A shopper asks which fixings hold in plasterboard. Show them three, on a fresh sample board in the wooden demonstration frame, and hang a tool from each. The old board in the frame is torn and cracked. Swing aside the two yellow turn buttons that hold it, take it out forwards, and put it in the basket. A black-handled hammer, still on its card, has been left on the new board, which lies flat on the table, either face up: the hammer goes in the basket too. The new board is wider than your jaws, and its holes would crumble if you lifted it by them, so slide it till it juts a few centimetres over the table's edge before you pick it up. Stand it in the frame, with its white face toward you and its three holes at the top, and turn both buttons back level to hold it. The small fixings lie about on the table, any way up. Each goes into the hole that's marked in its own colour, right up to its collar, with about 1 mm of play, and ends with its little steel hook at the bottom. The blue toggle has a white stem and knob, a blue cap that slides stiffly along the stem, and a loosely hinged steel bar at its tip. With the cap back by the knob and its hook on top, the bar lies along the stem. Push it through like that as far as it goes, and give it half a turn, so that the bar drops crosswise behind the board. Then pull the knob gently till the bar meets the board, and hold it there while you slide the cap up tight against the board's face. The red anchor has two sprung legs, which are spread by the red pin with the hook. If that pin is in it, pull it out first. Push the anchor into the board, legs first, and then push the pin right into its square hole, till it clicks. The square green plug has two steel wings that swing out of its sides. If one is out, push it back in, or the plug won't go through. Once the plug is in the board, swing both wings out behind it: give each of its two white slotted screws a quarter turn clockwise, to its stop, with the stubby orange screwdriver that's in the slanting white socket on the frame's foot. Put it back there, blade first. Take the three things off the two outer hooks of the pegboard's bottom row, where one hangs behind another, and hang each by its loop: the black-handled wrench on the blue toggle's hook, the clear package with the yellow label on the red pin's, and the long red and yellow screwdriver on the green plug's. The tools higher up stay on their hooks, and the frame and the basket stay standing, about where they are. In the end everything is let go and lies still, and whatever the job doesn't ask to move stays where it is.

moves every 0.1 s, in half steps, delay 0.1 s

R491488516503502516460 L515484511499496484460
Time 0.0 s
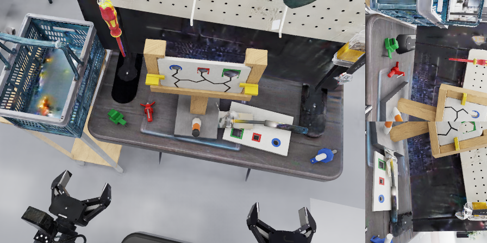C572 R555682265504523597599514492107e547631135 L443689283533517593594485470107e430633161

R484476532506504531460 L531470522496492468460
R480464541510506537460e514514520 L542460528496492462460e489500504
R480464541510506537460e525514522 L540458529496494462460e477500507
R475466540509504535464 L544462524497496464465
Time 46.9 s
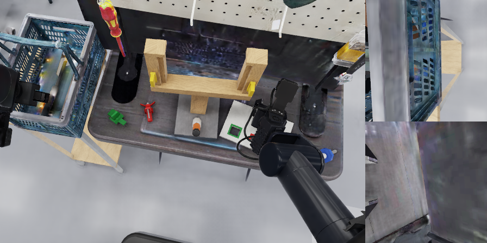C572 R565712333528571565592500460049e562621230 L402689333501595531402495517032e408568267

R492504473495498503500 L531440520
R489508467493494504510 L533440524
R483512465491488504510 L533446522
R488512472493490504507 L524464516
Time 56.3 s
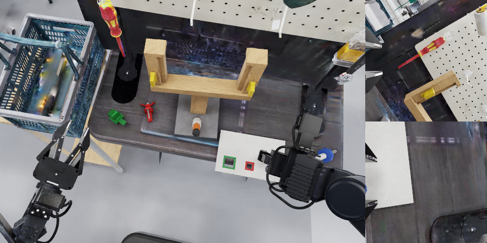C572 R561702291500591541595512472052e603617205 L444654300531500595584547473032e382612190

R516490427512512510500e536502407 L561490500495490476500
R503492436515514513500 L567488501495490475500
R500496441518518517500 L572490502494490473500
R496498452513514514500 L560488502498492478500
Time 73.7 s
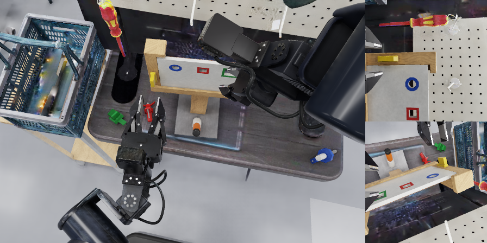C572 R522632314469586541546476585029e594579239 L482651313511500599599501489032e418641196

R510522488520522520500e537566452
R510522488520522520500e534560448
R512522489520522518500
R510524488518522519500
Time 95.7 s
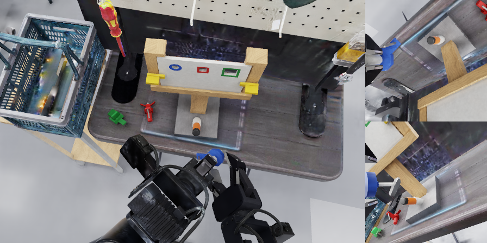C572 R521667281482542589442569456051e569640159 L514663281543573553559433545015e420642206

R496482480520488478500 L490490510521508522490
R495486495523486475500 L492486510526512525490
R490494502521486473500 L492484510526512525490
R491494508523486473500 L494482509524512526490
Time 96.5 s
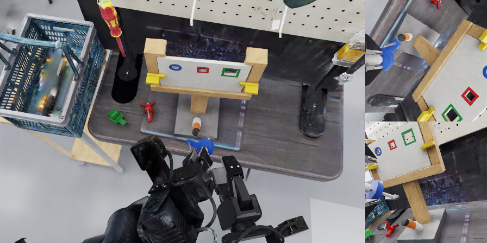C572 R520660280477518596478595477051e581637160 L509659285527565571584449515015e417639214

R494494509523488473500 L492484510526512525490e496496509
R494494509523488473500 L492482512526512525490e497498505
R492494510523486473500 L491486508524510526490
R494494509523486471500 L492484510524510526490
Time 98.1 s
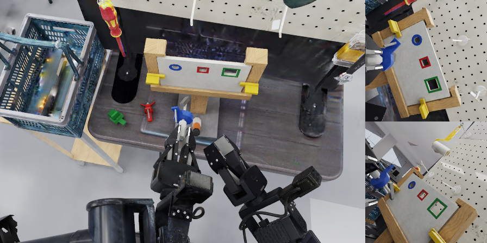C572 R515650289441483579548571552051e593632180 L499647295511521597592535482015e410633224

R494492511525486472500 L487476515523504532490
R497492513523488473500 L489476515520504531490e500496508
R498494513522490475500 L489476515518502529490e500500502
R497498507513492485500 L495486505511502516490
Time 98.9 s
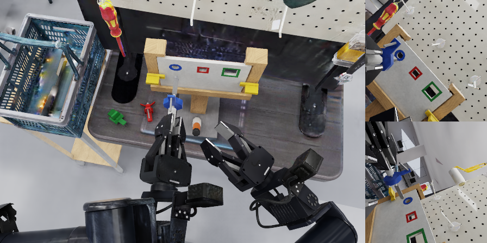C572 R513646293426483565556537574051e597629189 L494641299510503599574567490015e409631229

R500496508514494487500 L499492504505500505490e502506491
R496492509518490480500
R498490511515494485500
R501498506505498493500 L502496500
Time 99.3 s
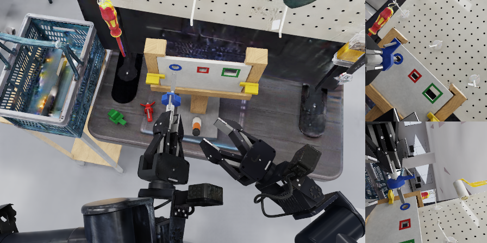C572 R512645294420486558555520581051e597628191 L493640300510500599570571493015e409631229

R500504500 L502496500
hold
hold
hold
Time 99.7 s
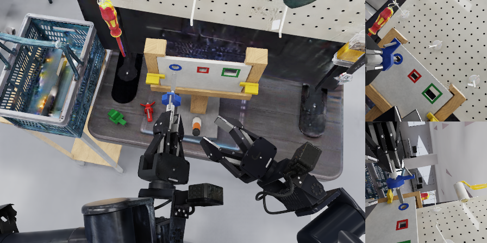C572 R512645294419487557555518582051e597627193 L493640300510500599570571493015e409631229

R496498503510494490500
R495492507522490477500
R497488515525488472500
R497488513525488472500
R498490513525488472500
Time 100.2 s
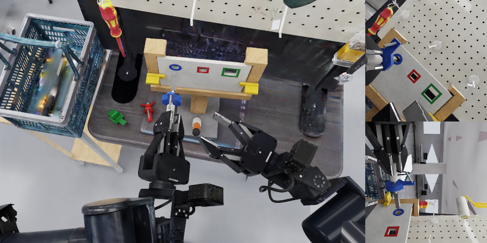C572 R511643295413492549550498587051e598625197 L493639300510500599570571493015e409631229

R497490513525488474500
R497490515525488474500
R495488513525488472500
R494486511525488472500
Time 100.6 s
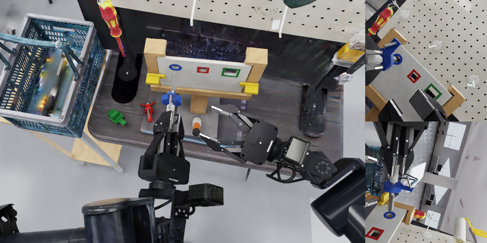C572 R510642298409502541539472588051e600622203 L493639300510500599570571493015e410631229

R496488511525486472500 Le502506489
R497488513525486472500 Le502506487
R497488513525488474500 L502506498
R492486512525488474500 L500504498
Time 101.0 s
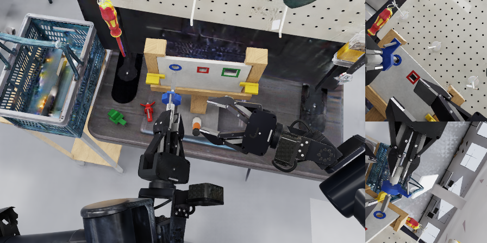C572 R509640300407513534524452585051e601618208 L493639300510499599570571494015e410632228

R492488512523488475500
R492486512525486474500
R494488511525486472500
R495488513525488472500e495486524
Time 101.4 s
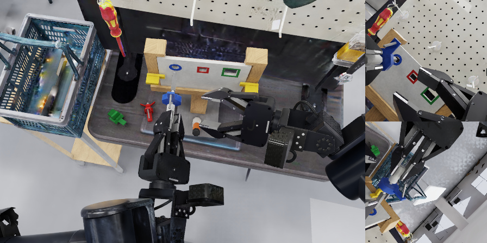C572 R508638302408525529505434575051e601614214 L493639300510499599570571493015e410632228

R492486512525488474500e492488522
R492482512526486476500
R495482513525486474500
R495486513525488472500
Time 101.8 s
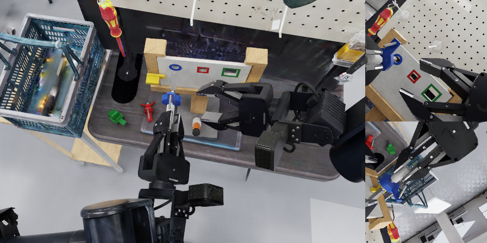C572 R508636304412540526482422559051e600610219 L493639300510500599570571493015e410632228

R492486512525488472500
R490486510525486474500
R490486510525486474500
R492488510523486473500
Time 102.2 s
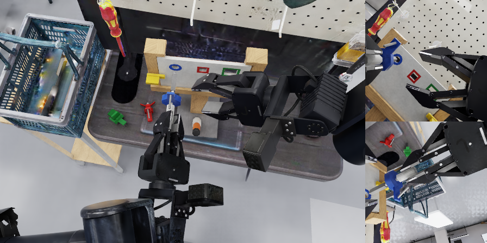C572 R507634307420553528461418542051e599605224 L493639300510500599570571493015e410632228

R492486510523486473500
R492486510523486475500
R491488508522488477500
R493492506515492485500
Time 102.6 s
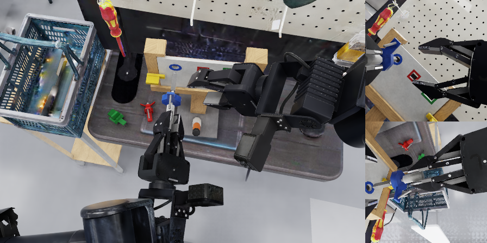C572 R506631310428562531442422524051e598600228 L493639300510500599570571493015e410632228

R493492504515490483500
R495492507520488478500
R493490506517490484500
R494496501507496493500
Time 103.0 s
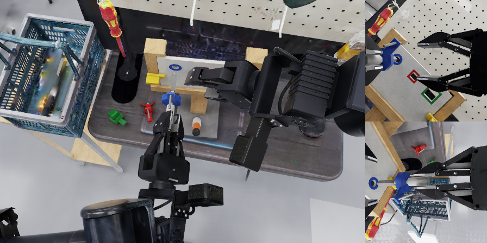C572 R506630311435568534431428510051e597597231 L493639300510500599570571493015e410632228

R496500499
hold
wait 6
L499502506500502500490
L498504511502504498490
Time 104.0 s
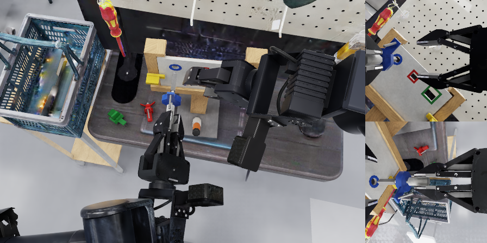C572 R505629311436568535429430508051e597596232 L493639300511500599570571493015e410632228

L496502511
L497502507
L499500504
L500498508
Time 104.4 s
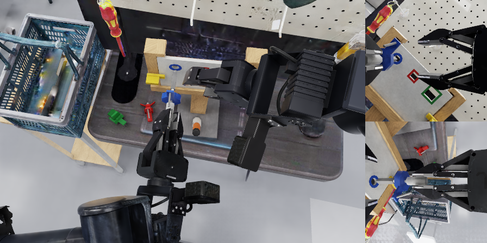C572 R505630311436568535429430508051e597596232 L493640301512499599571570492015e408631228

L501498514
L501498516
L501498516
L502496510
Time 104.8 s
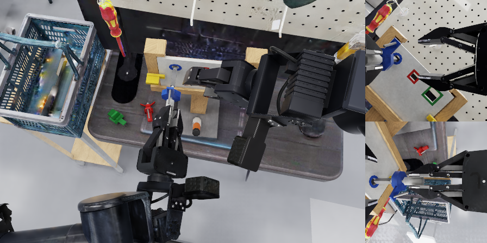C572 R505630311436568535429430508051e597596232 L493640303512499599570571492015e408631229

L501496506
L502498502
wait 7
L504498518
L507498533498496500490
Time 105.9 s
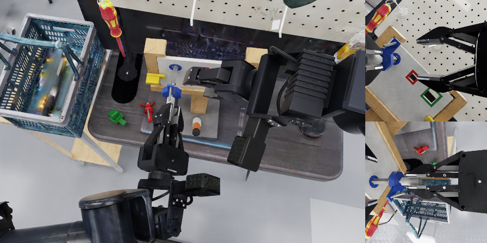C572 R505630311436568535429430508051e597596232 L493640305512499599570570492015e409631230

L505496546
L506496552
L503498546
L504498538
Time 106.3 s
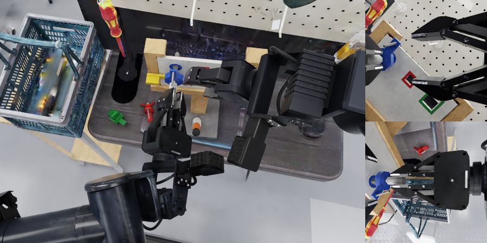C572 R505630311436568535429430508051e597596232 L495640314510500599570571493015e412631233

L502498520498500482490
L499496506497500464490
L496502501494498458490
L494504499494498458490
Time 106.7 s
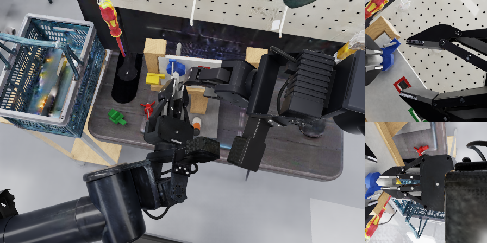C572 R505630311436568535429430508051e597596232 L495639317511499599579560492015e413631233

L494504499496500458490
L494506499494500458490e504520458
L494506499494498460490e508520458
L495506497494498458490
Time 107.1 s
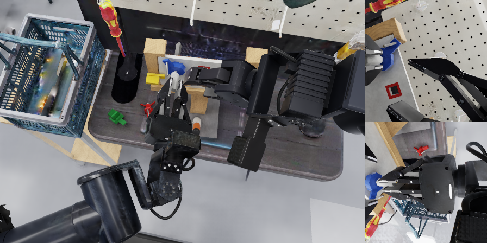C572 R505630311436568535429430508051e597596232 L495639318510499599595529490015e412634225

L496506499494500458490
L494506499494500458490
L494506499494498458490
L496506499494498460490
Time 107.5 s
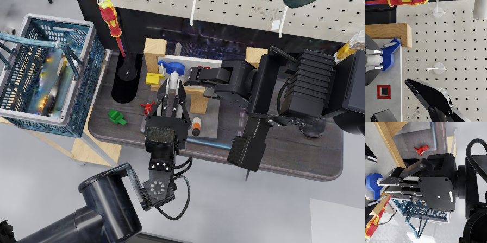C572 R505630311436568535429430508051e597596232 L494639318511500599599502489015e414637220

L496504499496498460490
L496504499496500458490
L496504499494500458490
L494504499494498458490e531516463
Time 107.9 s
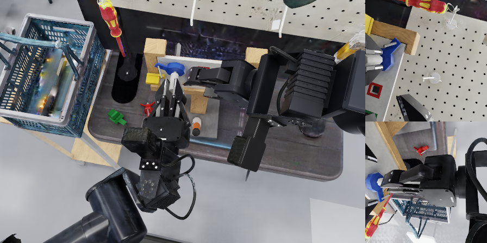C572 R505630311436568535429430508051e597596232 L494639318511500599595471490015e418640215

L496504499496498458490e533516463
L496506499496498458490
L496504499494500458490
L496504499494500458490
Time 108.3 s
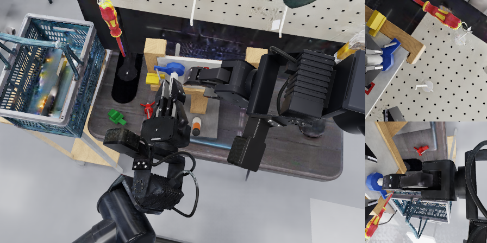C572 R505630311436568535429430508051e597596232 L494640318510500599582443492015e424642209

L496502499496498458490
L496504499496498458490
L496504499496498458490e513502495
L496504499496498458490e508502500
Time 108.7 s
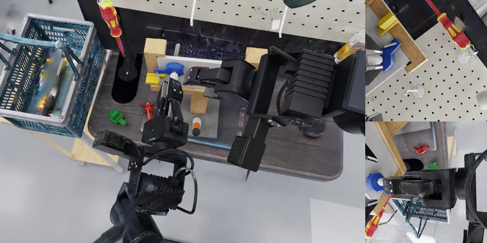C572 R505630311436568535429430508051e597596232 L493640318511501599556418495015e430644205

L496502501496500460490
L496502501494500460490
L495502497494498458490
L495504497496498458490
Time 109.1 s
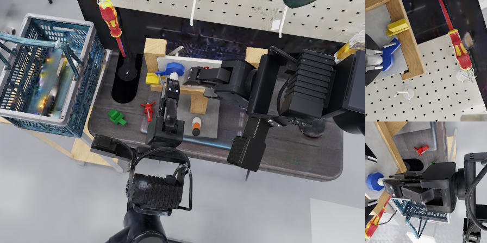C572 R505630311436568535429430508051e597596232 L493640318511501599533406497015e432644204

L496504499496498458490e501500504
L496504499494498458490e494498509
L496504501494500460490
L496504499496500460490
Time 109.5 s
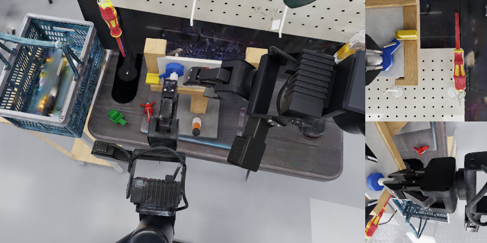C572 R505630311436568535429430508051e597596232 L493641318511501599501400501015e434645203

L495504497496498460490
L495504497494498460490e497500496
L498504498494500458490e492500500
L498504500494500460490
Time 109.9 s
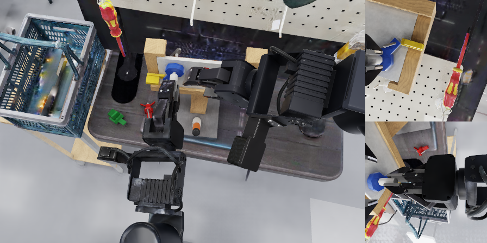C572 R505630311436568535429430508051e597596232 L493641318511501599467406504015e435645201

L496504499494500460490
L495506497494498458490e498500488
L496506499494498458490e493500495
L498506498496500460490
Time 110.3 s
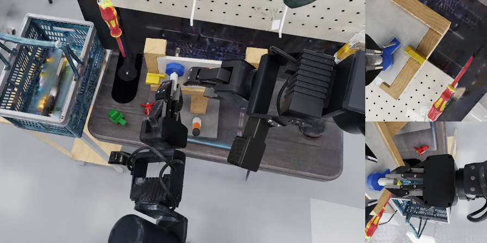C572 R505630311436568535429430508051e597596232 L494641318511501599443418507015e436645199

L495506497498500478490
L495504497e480498512
R487514507 L496504499e473498526
R478524511 L496504501
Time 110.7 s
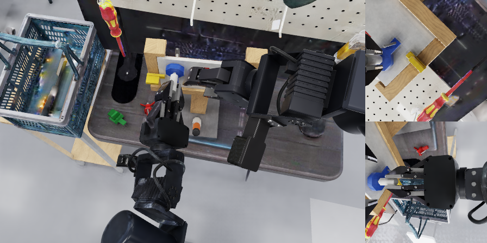C572 R505630312436568535429430508051e596596232 L494641317512500599429430509015e434645198

R475526509 L496504501
R484522509 L496504499
R491514504 L496504491e475496515
R498506500 L495504485e470494514
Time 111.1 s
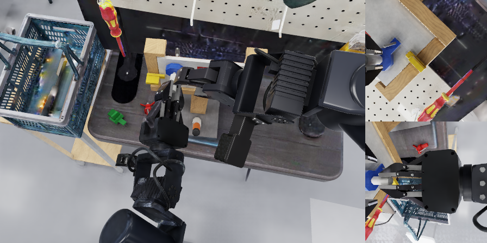C572 R501634313436568535429430508051e593597234 L494641317512501599429430509015e432644200

L497502486
L497498486
L499498484
L498500482
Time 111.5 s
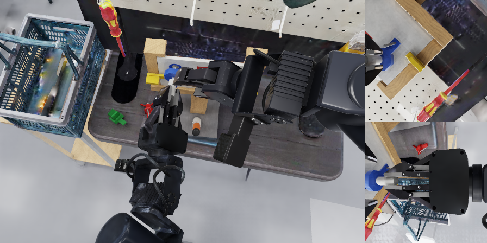C572 R500634313436568535429430508051e593597234 L493642314512501599430430509015e428644201

L499500486e483496506
L498500492e484496511
hold
hold
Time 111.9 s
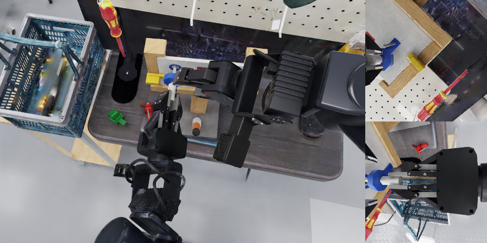C572 R500634313436568535429430508051e593598234 L493642312512501599430430509015e426643201

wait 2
L502496500
L504494499504500501490
R483518507 L504494499
R470532512
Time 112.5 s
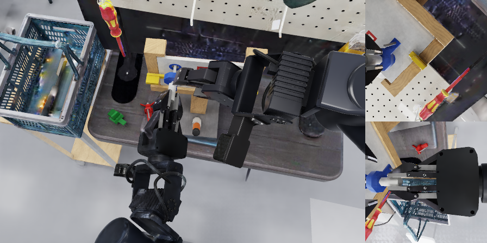C572 R500635314436568535429430508051e592598234 L493641312511500599430429508015e426643202

R467534511 L500500498e490498510
R478526511 Le488496511
R482520510 L500496498
R487514507
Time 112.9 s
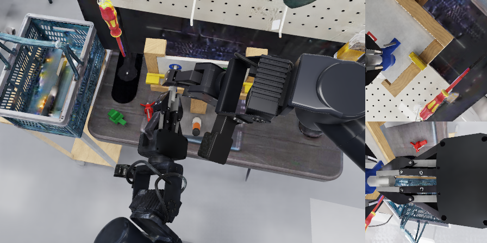C572 R495641316436568535429430508051e587599237 L493641312512500599430429508015e425643203

R495506503
hold
R498500500500500500475
R498500500500500500475
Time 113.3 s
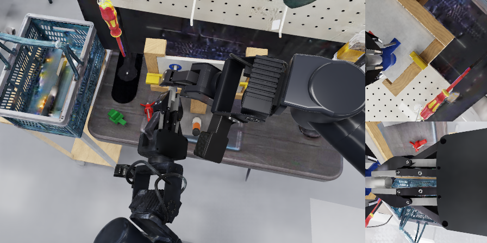C572 R493642317436568535429430508051e585600237 L493641312512499599430429508015e425643203

R500500500500500500483
R500500500500502500489
R500500500500502500489
R502500500500500500489
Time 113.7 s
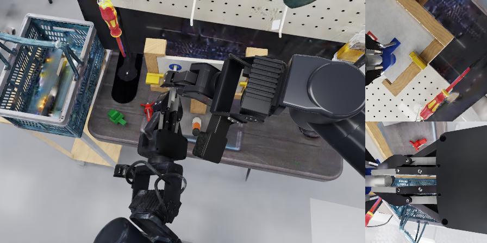C572 R493642317436568535430430508038e585600237 L493641312512500599430429508015e424643203

R503500505
R504500511
R506500517
R508500521
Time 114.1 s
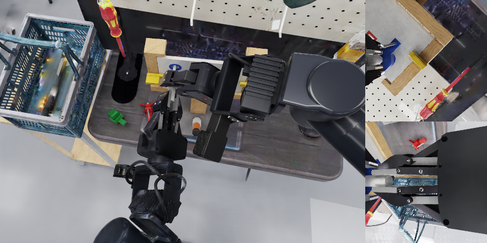C572 R493642317435568534430429508038e585600238 L493641312511499599430429508015e424643203

R507500515 Le492498512
R507500515 Le490496512
R508500519
R507500517
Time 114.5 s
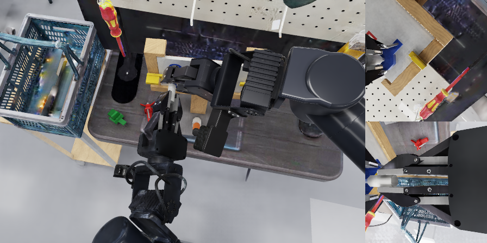C572 R493642319435568534430429508038e583599239 L493641312511499599430429508015e423643204

R506500511
R506500507
R506500507
R506500507
R506500507
R505500505
R505500505
R505500505
R505500505
R505500503
R505500503
R505500503
R505500503
R505500503
R505502503
R505502503
R503500504
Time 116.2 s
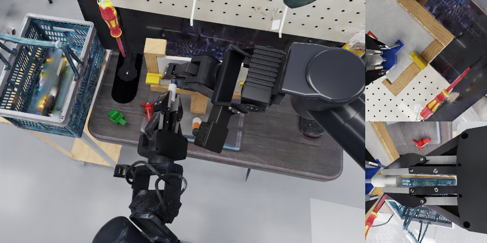C572 R494642321435568535430429508038e583598240 L493641312512499599430429508015e423643205

R505500503 L502500500
R505500503
R505502505
R504502509
R504502511
R502500510
R504502511
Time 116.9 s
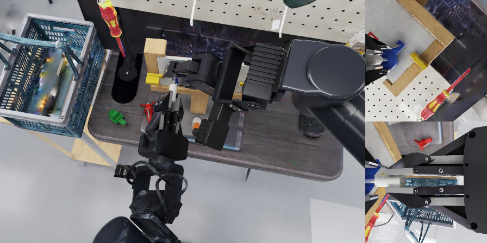C572 R494642322435568535430429508037e582597240 L493641311512499599430429508015e423643205

R505502513
R504502507
R504502507 Le493498507
R504500507 Le493498507
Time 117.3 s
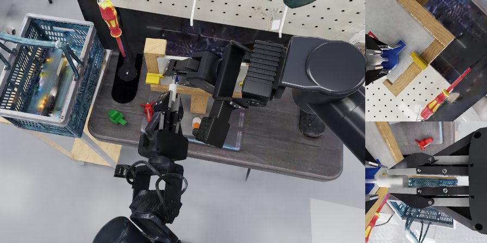C572 R494642323435568534430429507037e581597241 L493641311512499599430429508015e423643205

R504502507
R503502505
R503500505
R503500505
R503502505
R503502505
R503500505
R503500505
R503502505
R503502505
R503500504
R500500502
